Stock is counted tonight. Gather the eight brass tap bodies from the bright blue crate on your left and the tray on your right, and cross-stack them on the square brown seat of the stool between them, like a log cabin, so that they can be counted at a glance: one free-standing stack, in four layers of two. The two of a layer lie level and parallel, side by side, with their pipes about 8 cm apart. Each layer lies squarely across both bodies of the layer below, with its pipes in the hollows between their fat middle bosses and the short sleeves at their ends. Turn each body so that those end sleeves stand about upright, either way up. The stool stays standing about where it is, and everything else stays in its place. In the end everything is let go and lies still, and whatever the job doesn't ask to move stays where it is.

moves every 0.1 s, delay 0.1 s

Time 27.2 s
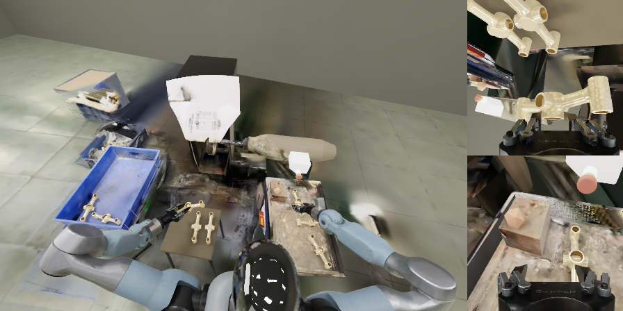C548 R607772391489570570599500515075e654671270 L446757378566540564425525562034e390648286

R527527516498506497500 L545525490504512510490
R513525513499503498500 L531528493503509507490e484536494
R507523510 L522527495502507505490e478547480
R502513505 L508521503502502502490
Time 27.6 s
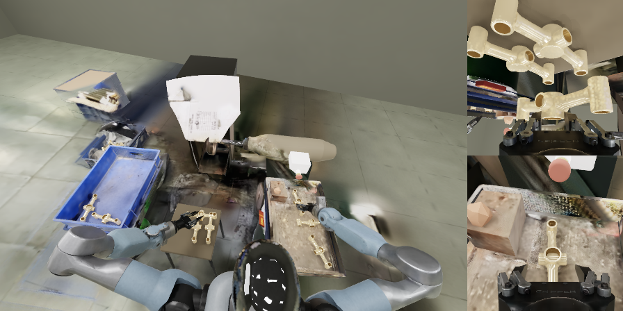C548 R615781397496572570600498508075e653671278 L462770372570548553435511575034e386658287

R502505501 L503514507
L500507505e492524486
L499500504e496511491
L501494505
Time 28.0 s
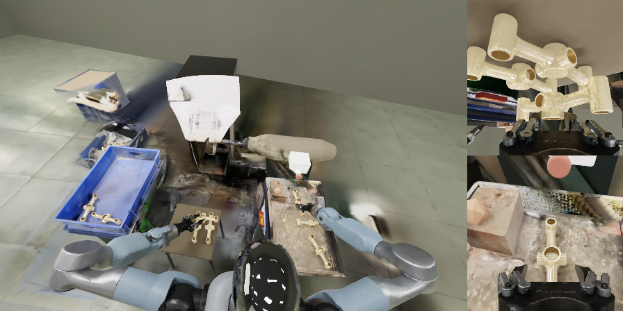C548 R616783398496572569600498508075e652672280 L464777372569549553435510575034e381671281

L501495504
L501495504
L501495504
L501496503
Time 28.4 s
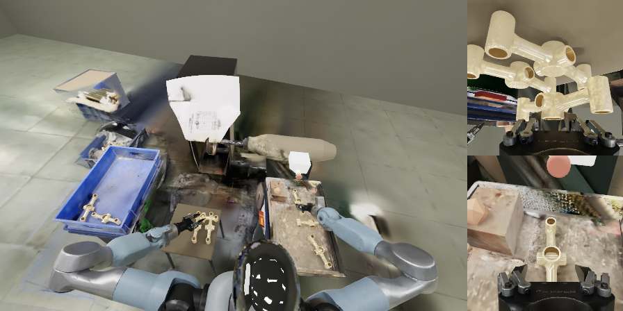C548 R616783398496572569600498508075e652672280 L464776373569548553435510575034e381671281

L501497502
L500498501
hold
hold
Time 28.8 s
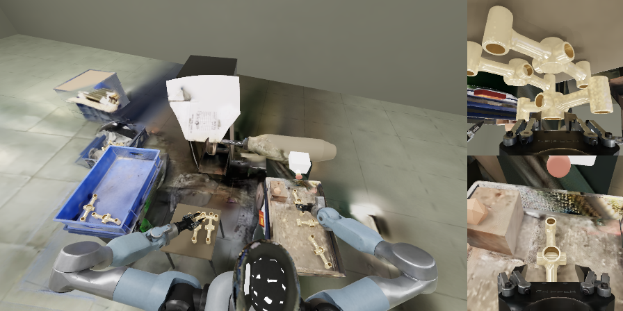C548 R616783398496572569600498508075e652672281 L464775373570548554435509576034e381672280

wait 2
R500507506 L501506499
R500513513 L502512499500499499490
R501517516 L501515498
R502517517 L500514499
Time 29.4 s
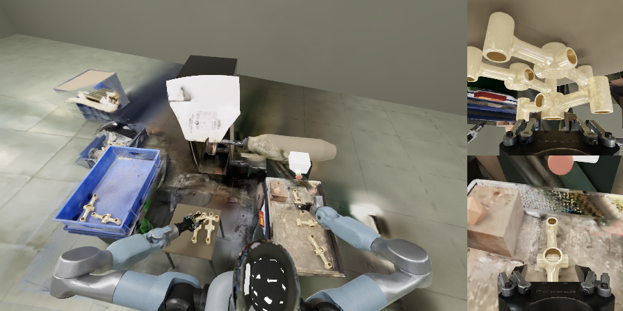C548 R615787401496572569600498508075e650673285 L464779373570547554435510576034e380678276

R502516514 L500510501
R501513511 L499507504e500527481
R501508506 L499501504e501509496
R501503503
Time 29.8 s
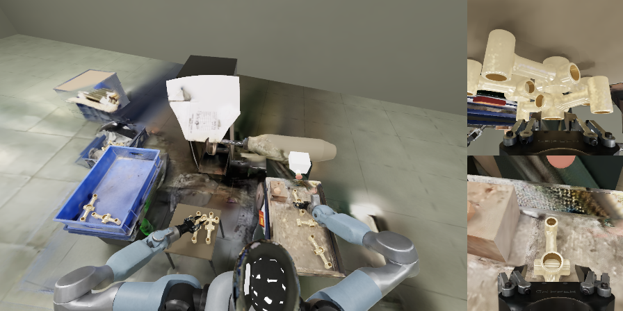C548 R615793406496572569600498508075e647675292 L464783373570547554435510575034e379692266

R501500502500500500460
R500499501500500500460
R500500501500500500460
R500500500500500500460
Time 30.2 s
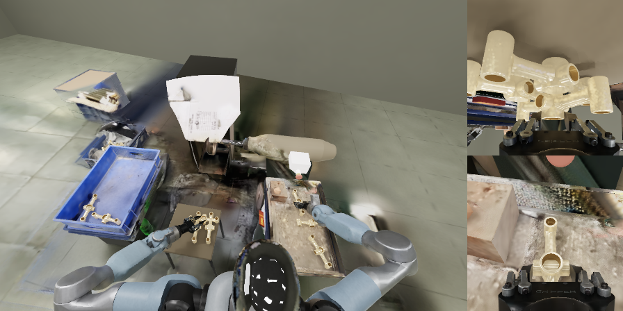C548 R616793407496572569600498508056e647675293 L464783373570547554435510575034e379693265

R500500500500500500460
R500500500500500500460
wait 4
R500488499 L501502500
R499476497 L501503500
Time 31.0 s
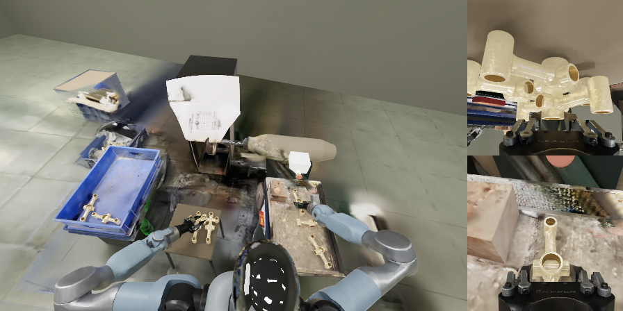C548 R616793406496573568600498508056e647675292 L464783373569547554435510575034e379693265

R496460492 L500502500500499500515
R491449488 L498502500499499500515
R478446483502495501490 L499502499499500500513
R467446481502492501490 L498503498
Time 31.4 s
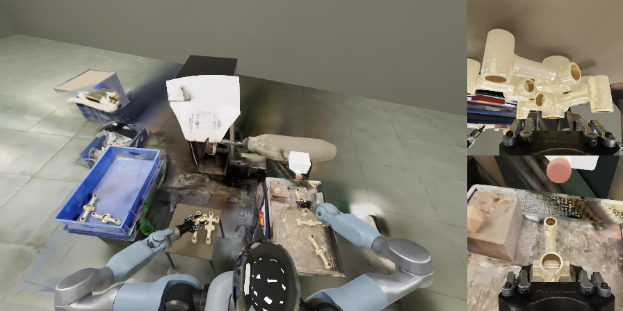C548 R614780400496574567600497508056e651670283 L465782373570546555434510575046e379692266

R457448483503490501490 L492496494
R453451486503489500490 L486487490
R449455489502488500490 L485485484498502504506
R448457490502488501490 L476486480496502506506e518438521
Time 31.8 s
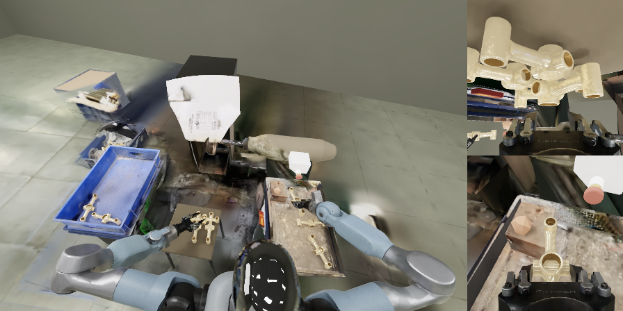C548 R598762391487574566598497522056e653666273 L462777372570545556434510575049e382671281

R441462488502486501490 L466473489495502508505e521437503
R435466486502484501490 L458465496494502510500
R431473484502482501490 L448462502493503515500
R431479483502482500490e485473520 L441463504491504518500e529444481
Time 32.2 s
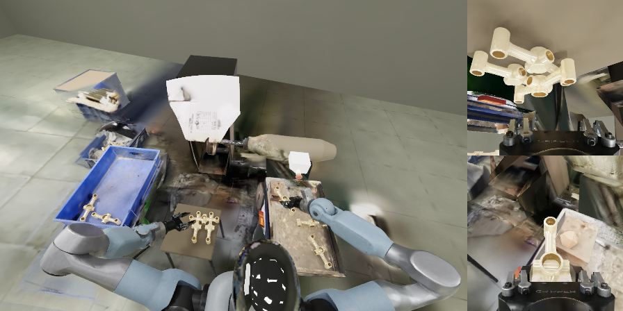C548 R575750385473573562591498541056e651661275 L447766367565559548436508576054e392644286

R431486482502482500490e481470526 L432469508491504520500e523459479
R431491481502481500490 L428472512491504521500
R433496481501481500490 L425481511489504523500
R431495482501481501490 L424486512489505524500
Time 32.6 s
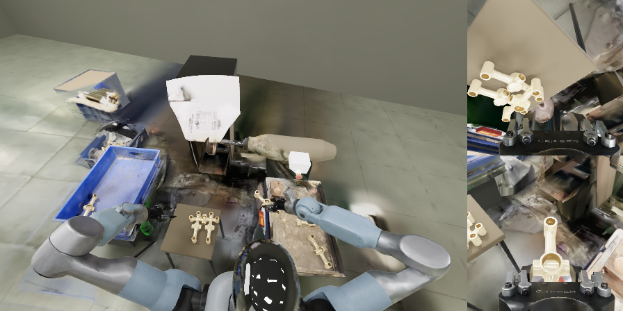C548 R547747376458573553577498564056e644652286 L421755369548581533440503580054e404627284

R430495482501481501490 L423493509487505525500
R431496482501481501490e465481537 L423495510487505526500
R432497483502482501490e461483537 L425496510487506526500
R434498484502483500490 L425497509487506525500e518510541
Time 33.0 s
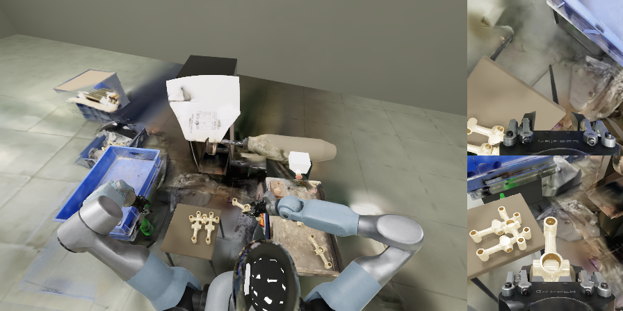C548 R519747366444573539556499583056e631646301 L391753371517598513447498585054e414623296

R432503483501483501490 L425499509487505524500e514517542
R432508484501483501490 L425501509487505524500
R435517486501485501490 L430506509489505522500
R436521486501486501490 L435509508490504519500
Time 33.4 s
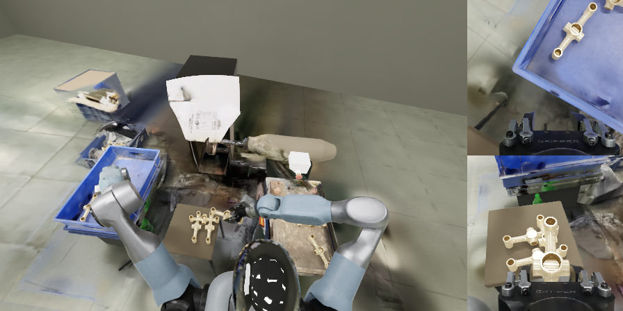C548 R493751357437573525534498594056e613646317 L360753374483598494455498589054e420630313

R442528486500487501490 L436517506490504518500
R445532488500488502490e461538531 L436523507490504518500
R454534492501491502490e469545526 L443529505492503515500
R460533493500493502490 L450530504494503513500
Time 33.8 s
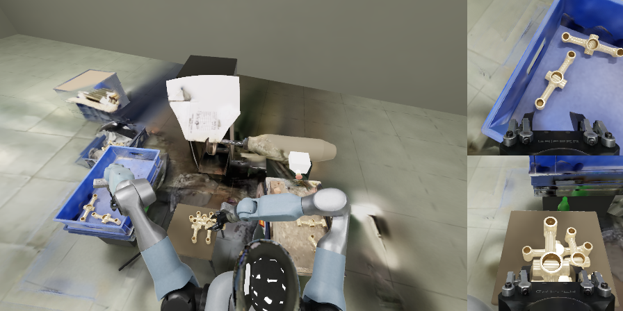C548 R471765350433573512515498599056e595656331 L335761376459589483461500592054e421647327

R472530496500495501490 L462529502496502509500
R481528500500497501490e489538510 L472528500497501506500
R491524503e502539506 L481523500498500504500
R494518501 L488520500
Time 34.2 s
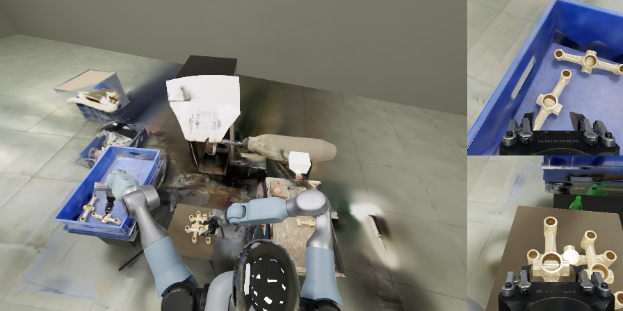C548 R461779348433573507508497600056e586670336 L321773376448583479463501593054e418664333

R496506503 L494511501
R497499503e503506500 L497503500
R497496503e503504500
R497495502
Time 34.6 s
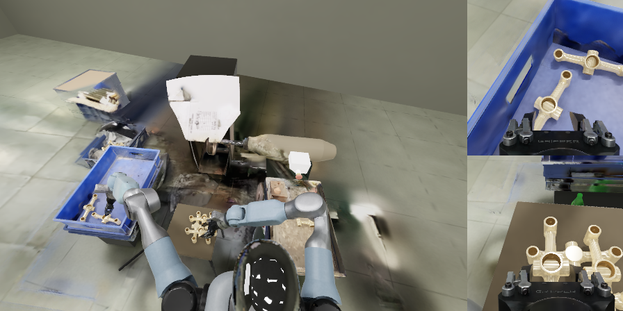C548 R461783348432573507508498600056e587677337 L319777376447582478463501593054e417670333

R498495503
R498495503
R498496502
R498497501
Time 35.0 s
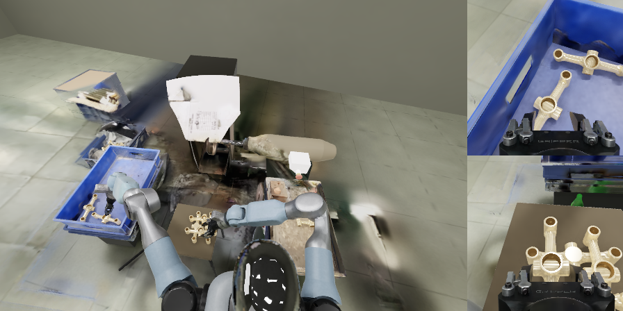C548 R460782348432573507509498600056e587677337 L319777377447582478463501593054e417670333

hold
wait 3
R502507502500499500490 L495508496
R503515504500498500490 L491516492
R504520502 L487522490
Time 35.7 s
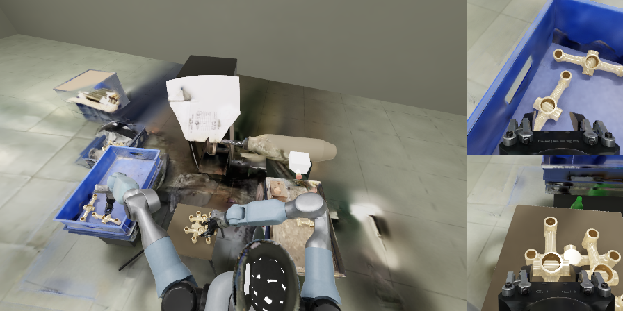C548 R460783349431572507507497600056e587678337 L318778376447582478463501593054e416672333

R502518499e505525500 L487523492
R500510498e507524499 L488519496
R500504498 L490516498
L494509500
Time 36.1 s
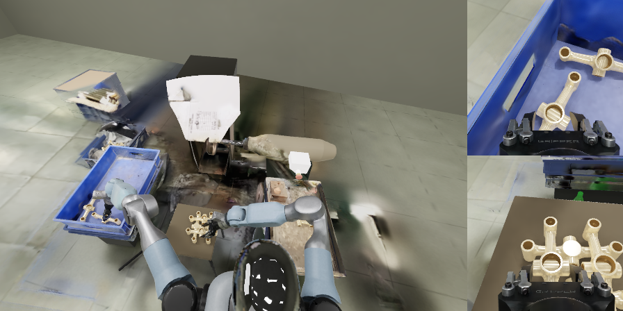C548 R461788350431572506507498600056e589685337 L313787373448582478463501593054e413679332

R500502498 L497504499
R500502498e503508499 L499501501500500500460
R500502498e503508499 L500501500500500500460
L500501500500500500460
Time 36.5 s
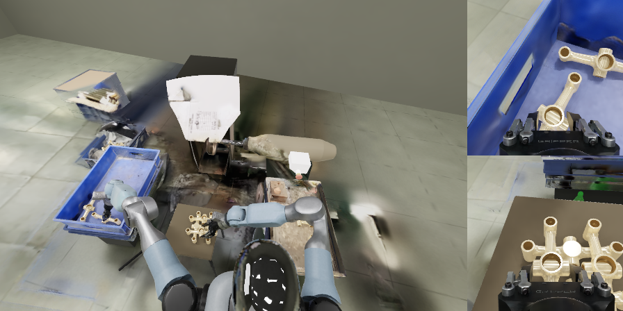C548 R461788349431573506507498600056e589686337 L311788373447582478463501593039e412683331

L500501500500500500467
L500501500500500500467
L500501500500500500467
hold
hold
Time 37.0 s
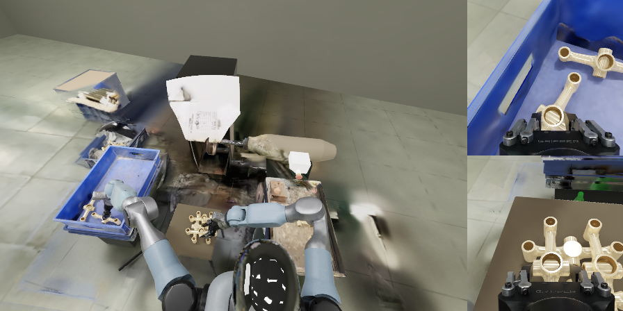C548 R461788349431572506507498600056e589687337 L311788373447582478463501593034e412683331

hold
hold
R501500500500500499514 L501489501
R501500500500500500514 L501478502
R500500500500500500512 L499460505
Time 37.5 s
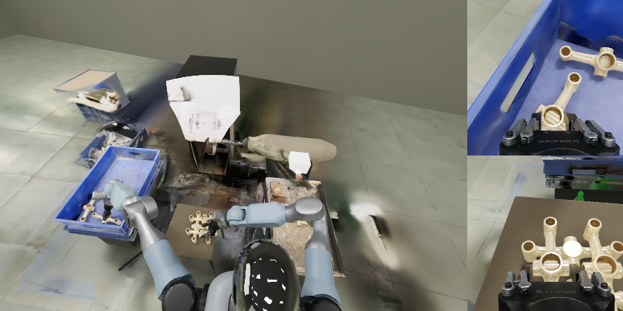C548 R461788349431572506507498600061e589687337 L312787372448583478463502593034e412680331

R502503500 L498448508
R506494499 L501440509501502501490
R510484499 L504437509
R516475500501499499485e520486495 L516437507500505501490
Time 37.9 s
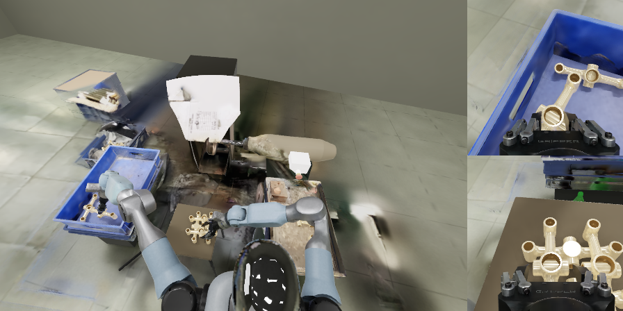C548 R462786350432573506507498600069e591685336 L313768374448583478464502593034e415666330

R520473499501498499485e522482493 L526437505500509501490
R532472498504496498489 L545451501501511500490
R544473498507494495500 L557464494500512500490
R556478497509492493500 L567480488499513499490
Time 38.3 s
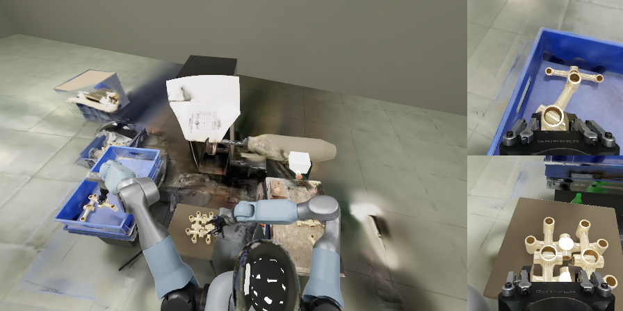C548 R473776350433574507503494600055e601676333 L327747377445582487478501597034e426641327

R561481496510490492500 L567486487499514500490e552451484
R566486496511489491500e531453471 L568492487499515500490e550458481
R567488496513488490500e529455467 L567494487499516501490
R570492496514487488500 L568497488500517500490
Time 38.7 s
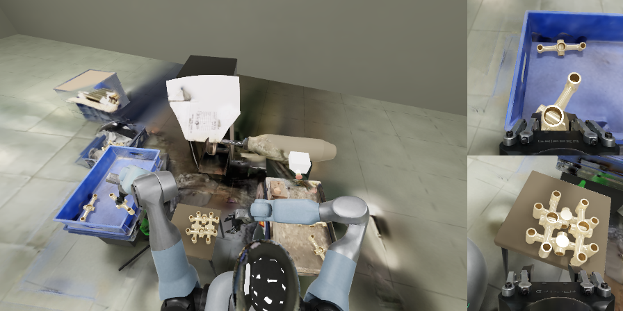C548 R500769350442581510486478597054e615659322 L356743374443582499500502600034e445622320

R569494496514487488500 L569498490500518500490e523468465
R569497496515486488500 L568499490500518500490e512471461
R569498495515486488500 L571500493501519499490
R568499494515486488500 L571499494501519500490
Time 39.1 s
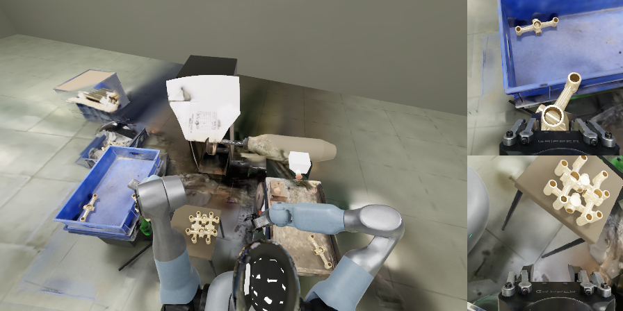C548 R530767351454587519462462584054e627647306 L384743371445583513526502597034e455610308

R568500495516485487500e533494451 L568499492500518501490e504482466
R568500494515485487500e534501446 L568500492500519501490e492484466
R567500494515486488500 L571501494501519499490
R568500495515486488500 L570503494501518500490
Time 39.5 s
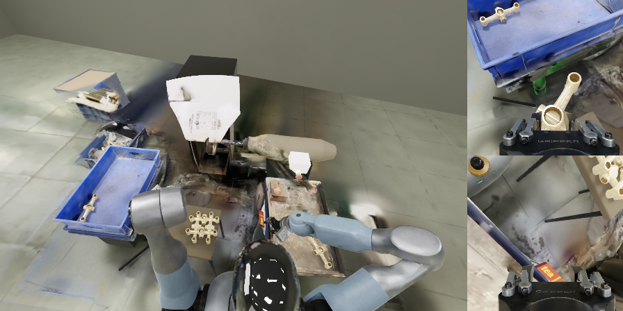C548 R559766352465588532436453561054e640645285 L413744367451583527551502586034e458604296

R567501494515486488500 L568505495501517501490e493496487
R567501496515487489500 L568510494500517500490e483500496
R566502495514488490500e520533421 L570514495500516499490
R567504497513489490500e502503442 L565519495501515500490
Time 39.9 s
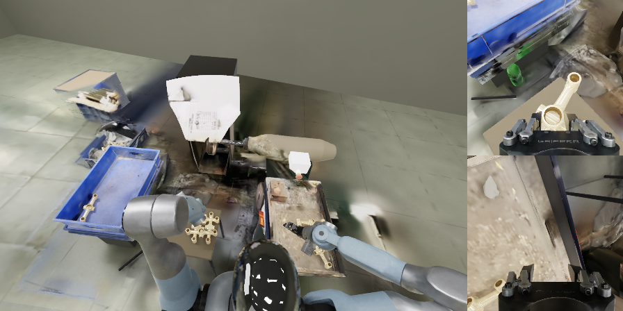C548 R588766352473585545417456534054e650650258 L441748365459583538570502571034e458603294

R569505500514489490500 L561523495501514500490e497514531
R573510498512491490500 L552526494500511500490e490520539
R572514496509492491500 L547529495499509499490
R563517499507494493500 L532529497499506500490
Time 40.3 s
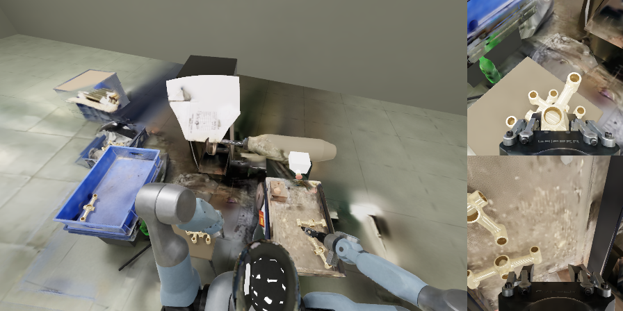C548 R614768352475578557407463509054e649646244 L465758362466582545581501558034e459609305

R558518503507496494500 L521528501501504500490e506526538
R539523506505497496500e509517509 L509524503e498525533
R528527509502498496500e511524510 L504522501
R511522511 L501511502
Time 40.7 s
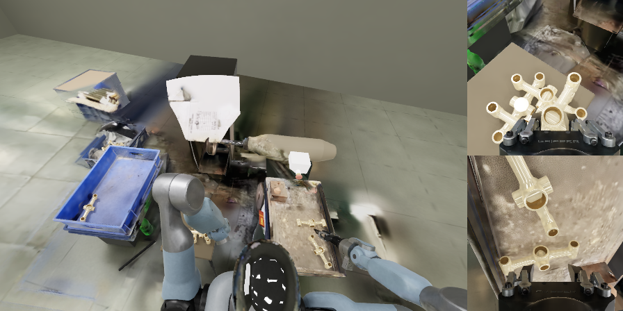C548 R633776355477575562404470500054e650649246 L472769361469583547584501554034e462618319

R504518511 L501502504
R500510506 L500497505
R501504501 L500497505
L500497505
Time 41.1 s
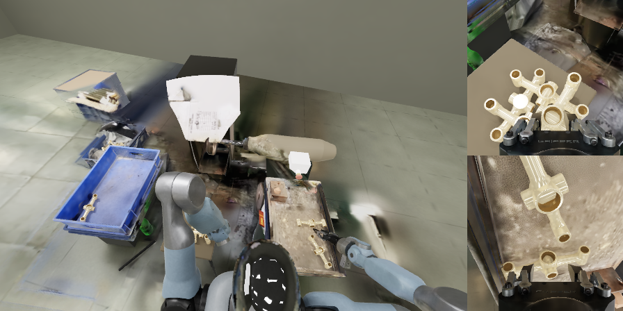C548 R635781358477575562404471499054e653657247 L472771360469583546584501554034e462620322

L500497505
L500497504
L500498502
hold
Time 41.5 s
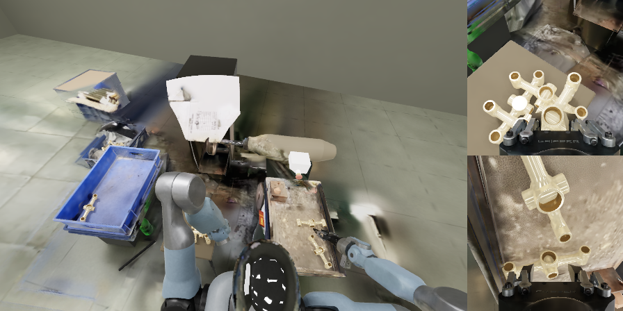C548 R635781358477575562404471499054e654658247 L472771361469582547584501554034e463620322

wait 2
R499507506 L500505502
R498514512500499500500 L500511503500500501490
R496517515 L499515502
R498517517 L499515501
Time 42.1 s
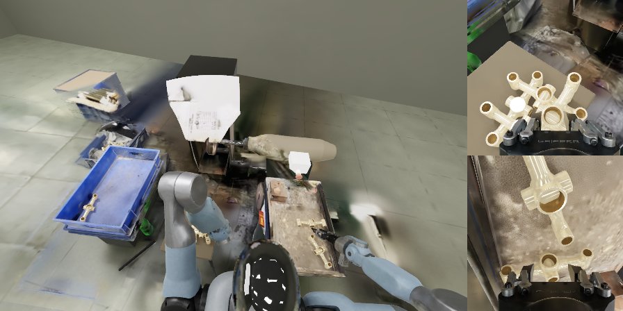C548 R634785361476575562404472498054e655665246 L473773362468582548584501554034e464622324

R497514515 L499513500
R498511512 L499511499
R499505508 L499507499
R500501505 L499503499
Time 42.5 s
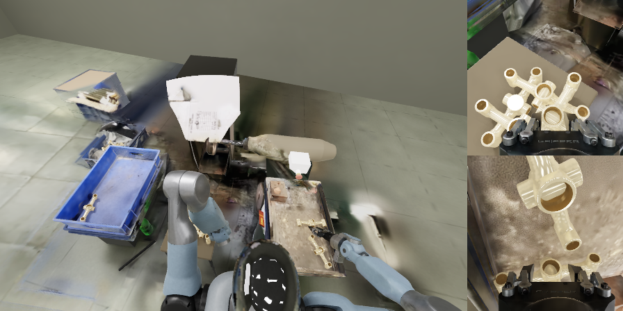C548 R633791365476575561404472498054e657679243 L472777363468582548584501554034e465626328

R501498504501500500460 L499502499
R500499502500500500460 L499502498
R499499501500500500460 L499502498
R500499501500500500467 L499502498
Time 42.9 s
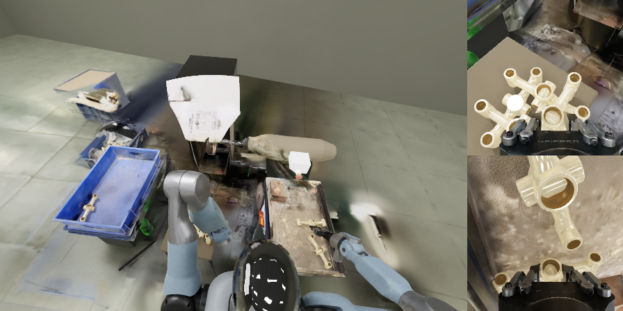C548 R633792366476575562404472498034e657681243 L472777363468582548584501554034e465626328

R500500501500500500467 L499501498
R500499501500500500467 L499501498
L499501498
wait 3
R497490500 L500501499499499500515
R495480500 L500501499499499500515
R491471503 L500500499500500500513
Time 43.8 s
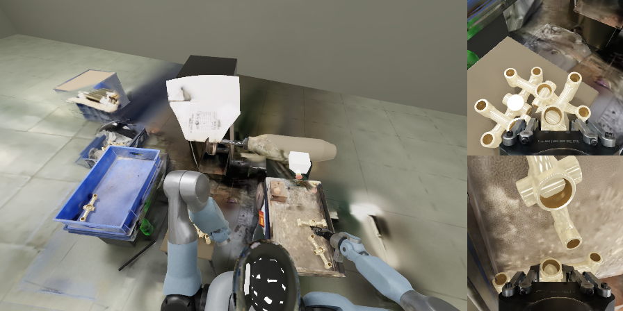C548 R633790366477576561404472499034e657679243 L472778363468582547584502554039e465626328

R488469503 L501499501501500500505
R481464503500500502490 L502490497
R475459503499502503490 L504480494
R459456503496504506490e493468503 L498469493500500500506
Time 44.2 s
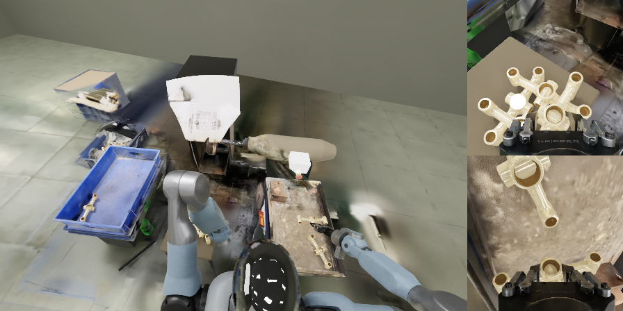C548 R629778366477576560405470501034e656666245 L472775362467582547584502555048e464624326

R445455502494506508490e495480502 L491464494500500501506
R432460502492508510490 L472462499502498502505
R426467500491509512490 L455463503502497502500e474471455
R422473501491510514490 L440468505502495503500
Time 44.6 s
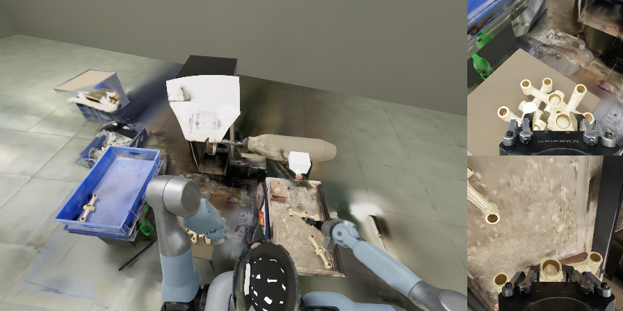C548 R608763365475581553410460519034e654660248 L465762360466582547583503555054e459613312

R424479500489511514490 L435472509502494504500
R424486500487512514490 L432479510502493505500
R425491499487512514490 L430482512503493505500
R427494499487513514490e477480557 L430487511502493505500e507496493
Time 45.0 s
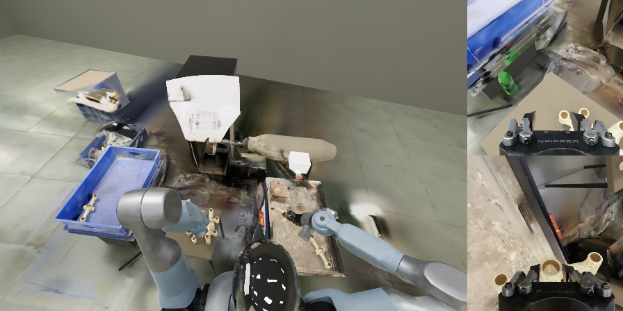C548 R577756364467583544428448545034e650652267 L439752363458578545579507561054e451606299

R426495500486514515490e477492555 L428490511502492505500e514499503
R427496501486515516490 L426494512503492506500
R428496503486516517490 L427498511502492506500
R428496503486516517490 L428500511502493506500e511515531
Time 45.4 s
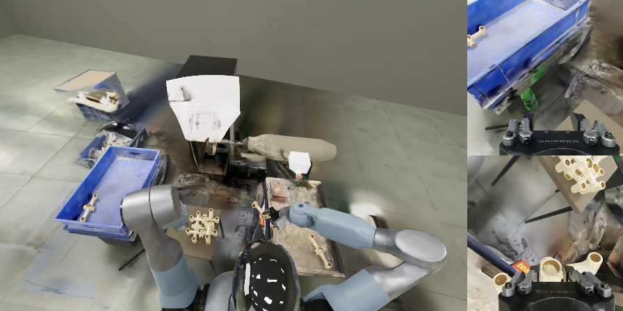C548 R547756361457584534454447572034e640648290 L411750367448574543572510569054e453607301

R428495503486515516490 L427499512502493507500e509518534
R427495503486515516490 L426500510502492508500
R427495503487516517490 L428500511502492507500
R427497503487515516490 L428500511502493506500e495527533
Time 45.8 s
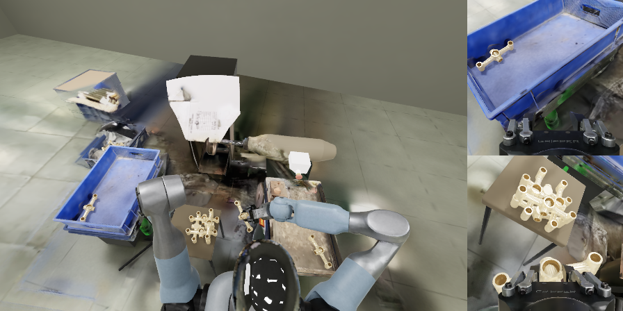C548 R516755360445579528486459590034e629654308 L382751371438568538563515576054e453614313

R427499501487514515490 L428499513502493506500e499531535
R427501502488514515490 L427501512501494508500
R428503501489513514490e457520533 L429503513502494507500
R433506501490511512490e454514529 L430508512502494506500e483542530
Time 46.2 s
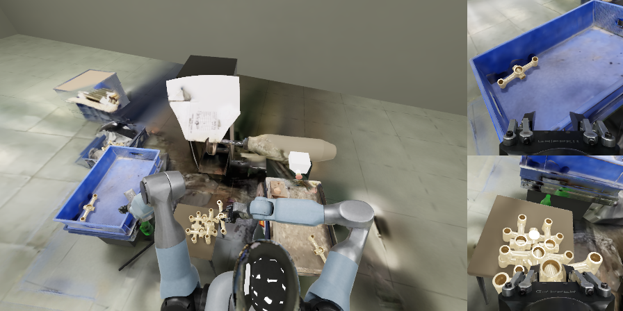C548 R485755359435571526514477596034e616666324 L353752375429562533554518582054e448627325

R437507503492510511490 L431511513502494506500e487549533
R444513504493509509490 L432518512501495507500
R446514501493507509490 L433523512501495506500
R461519502495505507490 L439527512502495505500e474560517
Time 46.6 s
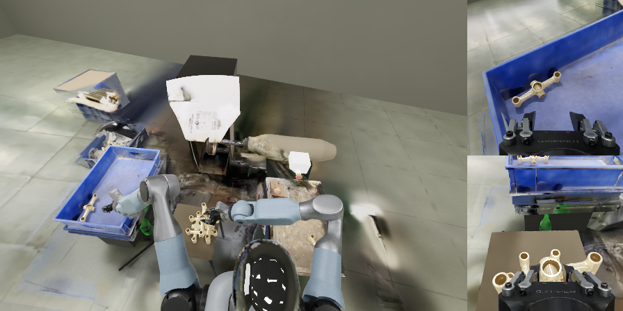C548 R460760359429565527529492595034e599676334 L325759379422556527544520587054e438645335

R473523504497504505490e478525507 L443528515502496504500e477563514
R487523504499503502490e487519503 L450527514500498504500
R494520502 L454524512501498504500
R497509502 L466523514
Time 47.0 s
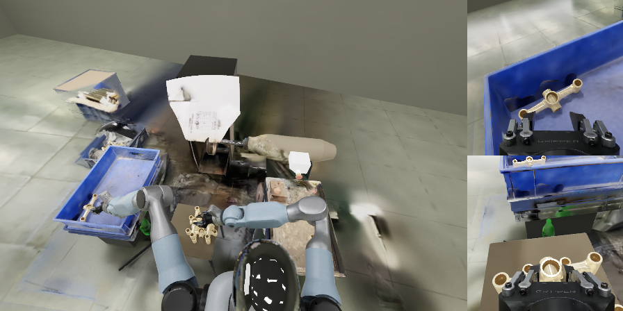C548 R451769359427563527533498594034e590685337 L303771382417551523537520590054e427668339

R498501502 L472521512501500502500
R497496501 L479517510e488534495
R497496501 L485514509
R497497501e502505499 L492506507
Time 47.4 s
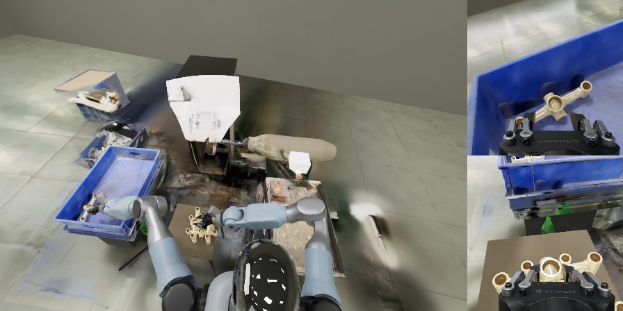C548 R451772359428563527534498594034e590687337 L292779385416550522536520591054e420682337

R497497501e502505499 L498501504
R499497501 L501500503
R500498502
R500498501
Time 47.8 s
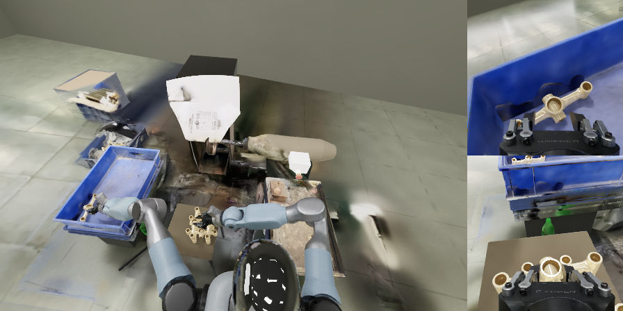C548 R450771359427563528534498594034e590688337 L291780386416549523537521591054e418685336

L501499502
hold
hold
hold
